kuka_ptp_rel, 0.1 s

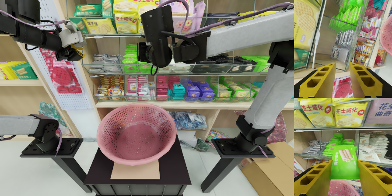R joints 81 95 81 0 71 14, 217 -8 353, 98 17 -8, 17 -99 -1, 50. L joints -22 46 64 -43 3 62, 244 294 347, 82 -38 -42, -54 -30 -79, 29. Camera -251 -1 428, 83 0 -55, 0 -100 0

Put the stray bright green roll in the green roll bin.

R: PTP_REL {A1 -1.00, A2 3.15, A3 4.62, A4 -0.81, A5 -0.97, A6 -0.67}
R: GRIP(47.9)
L: GRIP(28.4)
